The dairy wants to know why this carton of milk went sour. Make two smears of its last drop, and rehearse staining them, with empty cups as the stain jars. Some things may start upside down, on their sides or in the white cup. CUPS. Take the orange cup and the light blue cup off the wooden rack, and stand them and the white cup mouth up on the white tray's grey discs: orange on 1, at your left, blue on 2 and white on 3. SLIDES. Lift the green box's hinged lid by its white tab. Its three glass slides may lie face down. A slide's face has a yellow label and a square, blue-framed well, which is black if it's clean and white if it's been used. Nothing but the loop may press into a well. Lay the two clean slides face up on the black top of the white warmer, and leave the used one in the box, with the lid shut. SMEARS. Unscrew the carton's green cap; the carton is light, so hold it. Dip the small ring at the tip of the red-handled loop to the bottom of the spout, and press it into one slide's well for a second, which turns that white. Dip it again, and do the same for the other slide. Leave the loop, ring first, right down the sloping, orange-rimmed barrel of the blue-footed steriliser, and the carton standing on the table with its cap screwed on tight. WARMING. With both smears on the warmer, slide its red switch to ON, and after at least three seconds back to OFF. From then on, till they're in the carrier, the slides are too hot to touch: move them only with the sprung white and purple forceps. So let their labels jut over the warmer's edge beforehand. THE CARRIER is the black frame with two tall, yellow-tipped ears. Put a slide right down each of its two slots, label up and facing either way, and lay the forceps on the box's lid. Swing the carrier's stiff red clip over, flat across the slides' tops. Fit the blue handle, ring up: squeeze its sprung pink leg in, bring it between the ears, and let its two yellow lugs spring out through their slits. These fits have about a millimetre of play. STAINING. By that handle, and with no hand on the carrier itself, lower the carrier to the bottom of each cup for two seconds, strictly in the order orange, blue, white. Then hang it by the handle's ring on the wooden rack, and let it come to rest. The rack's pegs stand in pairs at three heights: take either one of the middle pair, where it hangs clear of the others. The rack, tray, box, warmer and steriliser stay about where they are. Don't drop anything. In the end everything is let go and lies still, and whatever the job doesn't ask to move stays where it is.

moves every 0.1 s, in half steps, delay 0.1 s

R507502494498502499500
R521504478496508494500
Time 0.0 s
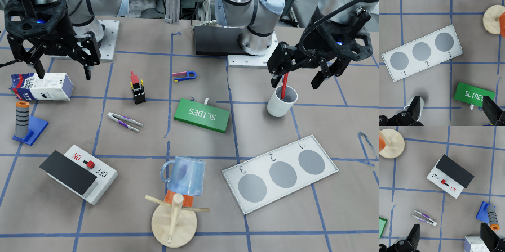C559 R443609341493599490401492491088 L566606339500600496400500498088

R545508456490516487500
R577512429485526479500
R609516403479536470500
R638520385478544463500
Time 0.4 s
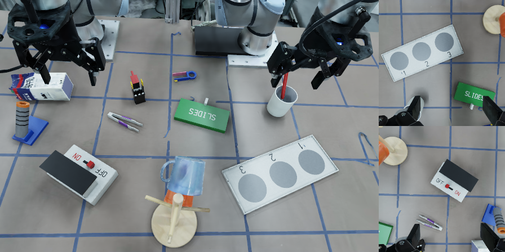C559 R447610336496599487400496497088 L566606339500600496400500498088

R664522373477550454500
R685524369479552449500
R697524371482554443500
R704522381485552440500
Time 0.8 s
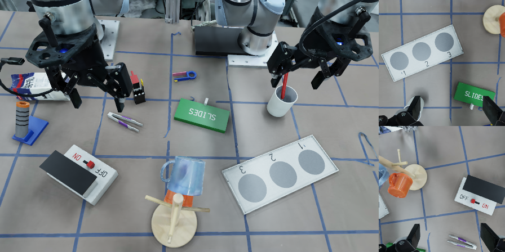C559 R466613322510597477402514516088 L566606339500600496400500498088

R702520393489548440500
R692518410493544441500
R672516428495536447500
R644512445499530454500
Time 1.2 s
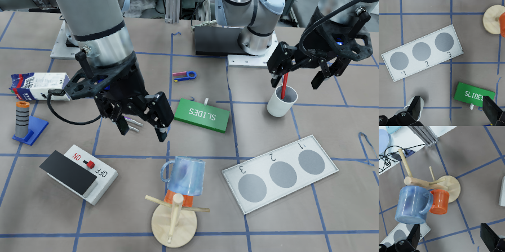C559 R492616307529590467416540536088 L566606339500600496400500498088

R607508463501520466500
R570504476501514477500
R542502486501508487500
R522500494500504494500
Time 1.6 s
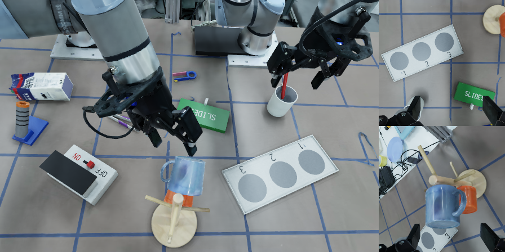C559 R504617303538585464425551542088 L566606339500600496400500498088

R510500495
R505498498
hold
hold
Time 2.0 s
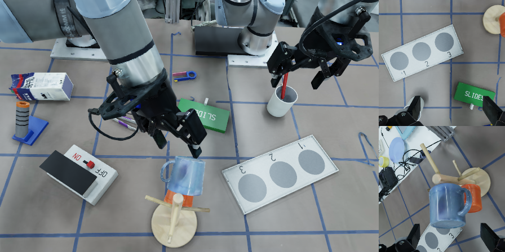C559 R506617302539585464426552543088 L566606339500600496400500498088

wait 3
R503510497
R507518494
R508524490
R508522490
R508524490
R508522490
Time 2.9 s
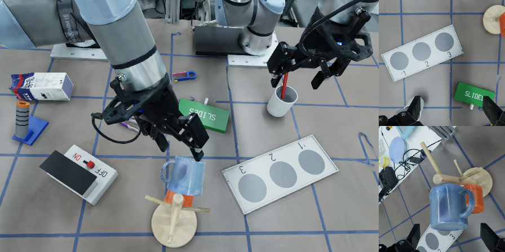C559 R507619301539585464426552543088 L566606339500600496400500498088

R508522490
R508520490
R507520492
R507518492
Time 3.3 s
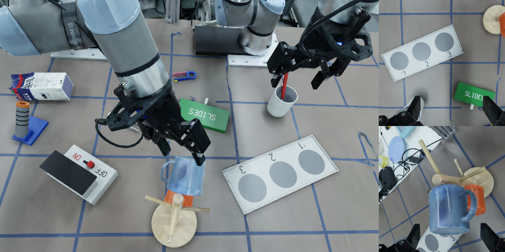C559 R508621300539585464426552543088 L566606339500600496400500498088

R507516494
R505514493
R504514495
R504512495
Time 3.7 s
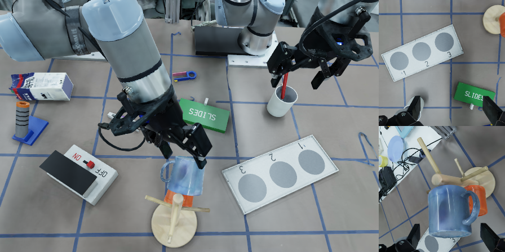C559 R509623299539585464426552543088 L566606339500600496400500498088

R503510497
R503508497
R503508497
R501508496
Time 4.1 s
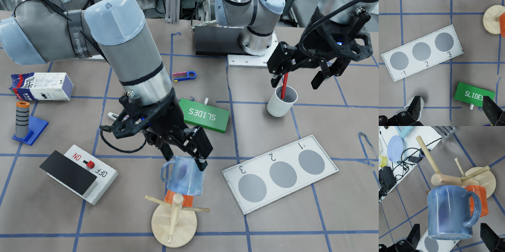C559 R509625299539585464426552543088 L566606339500600496400500498088

R501508496
R501508496
R503508497
R503508497
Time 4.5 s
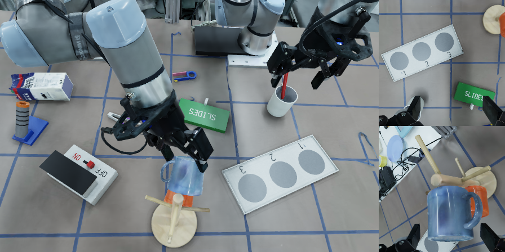C559 R509625299539585464426552543088 L566606339500600496400500498088

R503508497
R503508497
R501506496
R501506496
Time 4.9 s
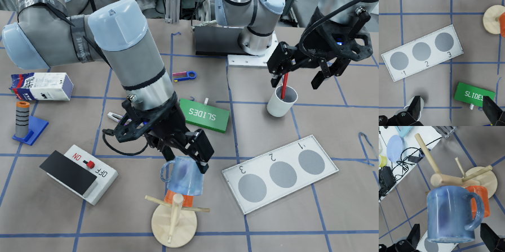C559 R510626298539585464426552543088 L566606339500600496400500498088

R501506496
R501506498
R501504498
hold
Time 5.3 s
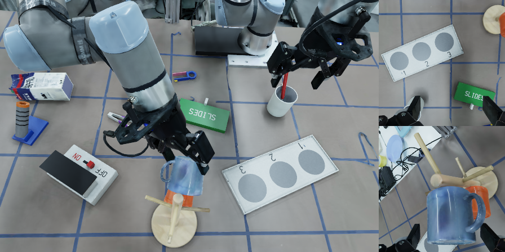C559 R510627298539585464426552543088 L566606339500600496400500498088

hold
hold
R500500500500500500460
R500500500500500500460
R500500500500500500460
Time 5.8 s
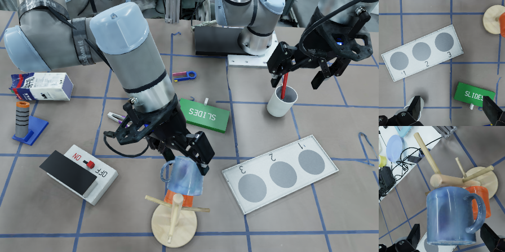C559 R510627298539585464426552543088 L566606339500600496400500498088

hold
R500500500500500500460
R500500500500500500460
R500500500500500500460
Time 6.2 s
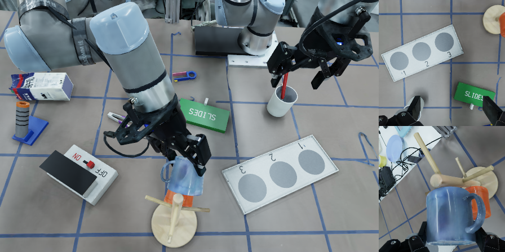C559 R510627298539585464426552543068 L566606339500600496400500498088

R500500500500500500460
R501492509
R503484519
R504476527
R505476530
R504474534
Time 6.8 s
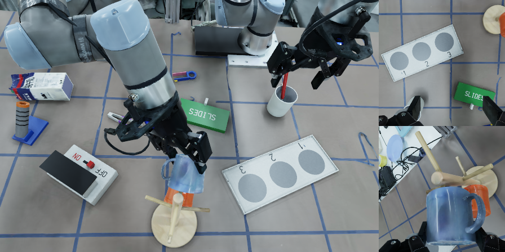C559 R511625300539585464426552543068 L566606339500600496400500498088

R505474536
R506474539
R507472542
R507472542
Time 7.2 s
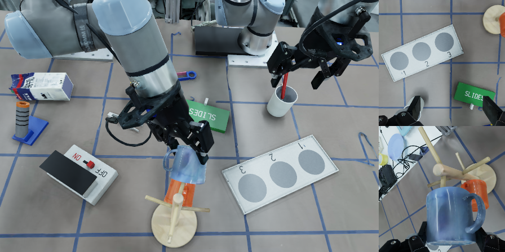C559 R511623303539585464426552543068 L566606339500600496400500498088

R506474539
R506474539
R505474541
R505474541
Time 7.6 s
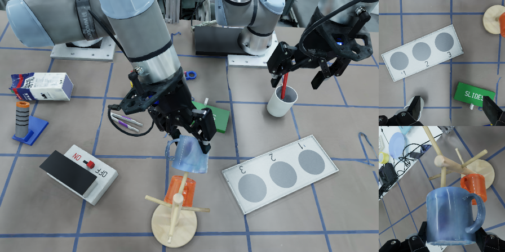C559 R512619308539585464426552543068 L566606339500600496400500498088

R505480532
R502486522
R501492513
R499496508
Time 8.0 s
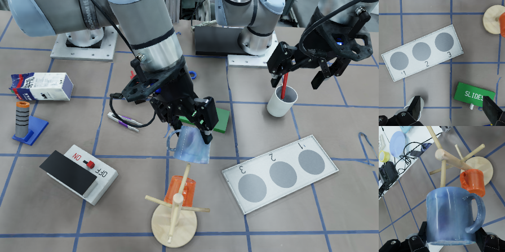C559 R513617311539585464426552543068 L566606339500600496400500498088

R500498504
hold
hold
hold
